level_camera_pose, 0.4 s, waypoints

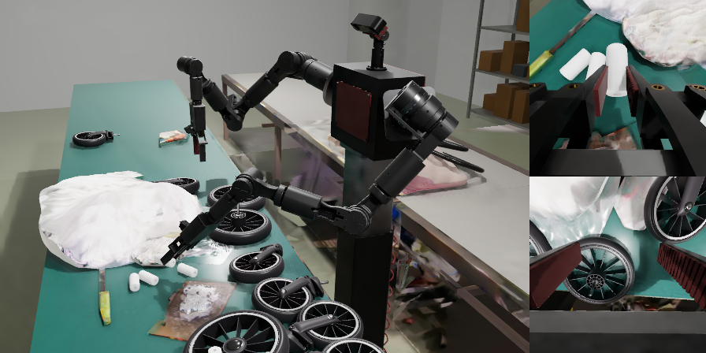R -256 708 2153, 1 100 0, -34 1 94, 86. L -291 831 1550, -64 73 24, 52 18 84, 21. Camera 897, 0 34 94, 100 0 0
R436677788501600500466501594086 L427708637436573524552518584021

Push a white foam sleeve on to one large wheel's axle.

L429702637436573524552518584015
